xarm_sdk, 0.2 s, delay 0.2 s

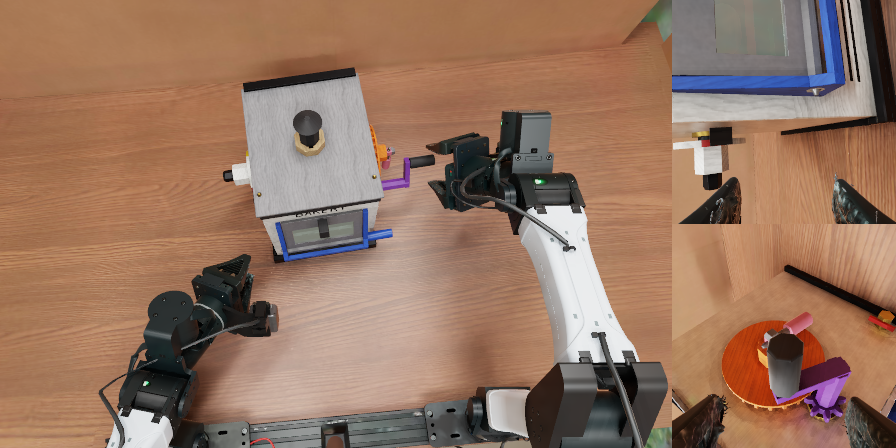R 398 -195 222, 55 47 -69, -76 -6 -64, 54. L 270 129 157, 76 -47 -44, -48 5 -88, 44. Camera 54 -9 947, 34 -2 -94, -9 -100 -1
right.set_servo_cartesian([397.7, -194.8, 222.3, -137.0, 19.1, -68.4])
right.set_gripper_position(495)
left.set_servo_cartesian([269.7, 129.1, 156.7, -116.8, -10.9, -116.5])
left.set_gripper_position(405)

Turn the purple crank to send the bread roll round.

right.set_servo_cartesian([411.5, -188.0, 206.8, -136.9, 19.1, -68.6])
right.set_gripper_position(500)
left.set_servo_cartesian([252.4, 119.0, 134.5, -120.3, -14.0, -119.8])
left.set_gripper_position(407)
